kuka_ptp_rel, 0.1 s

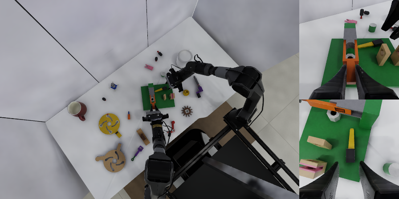R joints 14 117 -68 45 38 -95, 383 -127 63, 15 49 -86, 96 -29 0, 32. L joints -45 116 -37 -17 -47 7, 336 30 69, 74 -46 -49, -53 -85 0, 14. Camera 240 140 1022, 15 -12 -98, -63 -78 0

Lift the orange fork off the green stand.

R: GRIP(32.3)
L: PTP_REL {A1 -0.12, A2 -0.27, A3 0.47, A4 -0.09, A5 -0.21, A6 -0.05}
L: GRIP(8.6)
